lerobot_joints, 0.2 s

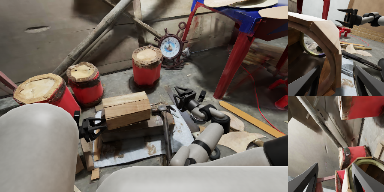R joints 15 -38 35 -111 38 76 -22, 575 -101 297, 85 52 -3, -4 1 -100, 50. L joints 1 32 -1 -53 46 -25 -99, 444 253 209, 34 -94 11, -92 -30 27, 52. Torso joints 57. Base. Camera 64 61 793, 70 0 -72, 0 -100 0
{"right_j1.pos": 15.5, "right_j2.pos": -38.0, "right_j3.pos": 34.5, "right_j4.pos": -111.1, "right_j5.pos": 37.6, "right_j6.pos": 76.0, "right_j7.pos": -22.3, "right_grip.pos": 55, "left_j1.pos": 1.0, "left_j2.pos": 32.1, "left_j3.pos": -1.2, "left_j4.pos": -52.8, "left_j5.pos": 46.4, "left_j6.pos": -24.7, "left_j7.pos": -99.4, "left_grip.pos": 57, "t1.pos": 57.5, "forward.pos": 0.0, "left.pos": 0.0, "turn_left.pos": 0.0}

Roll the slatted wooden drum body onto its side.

{"right_j1.pos": 15.5, "right_j2.pos": -38.1, "right_j3.pos": 34.6, "right_j4.pos": -111.2, "right_j5.pos": 37.6, "right_j6.pos": 76.2, "right_j7.pos": -22.1, "right_grip.pos": 56, "left_j1.pos": 1.4, "left_j2.pos": 32.5, "left_j3.pos": -2.2, "left_j4.pos": -54.7, "left_j5.pos": 46.4, "left_j6.pos": -24.6, "left_j7.pos": -97.9, "left_grip.pos": 57, "t1.pos": 55.9, "forward.pos": 0.0, "left.pos": 0.0, "turn_left.pos": 0.0}
